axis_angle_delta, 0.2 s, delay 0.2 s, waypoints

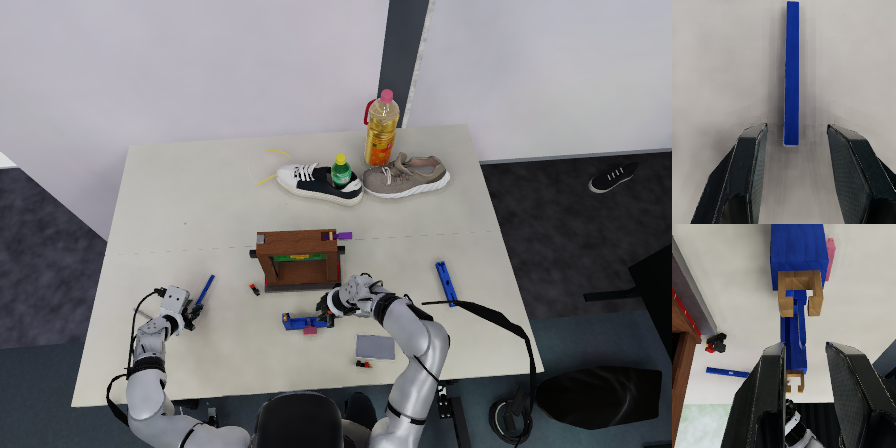R 289 -17 111, -2 50 -86, -100 -3 1, 20. L 353 311 25, 65 -29 -70, -38 -92 2, 31. Camera 36 -40 1035, 47 -3 -88, -5 -100 1

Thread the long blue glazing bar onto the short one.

right position: 0.0 0.0 0.0; rotation: -0.53 0.39 0.75 0.8; gripper: 2.1
left position: 1.1 -0.2 -1.5; rotation: 0.91 0.10 -0.40 1.3; gripper: 3.0
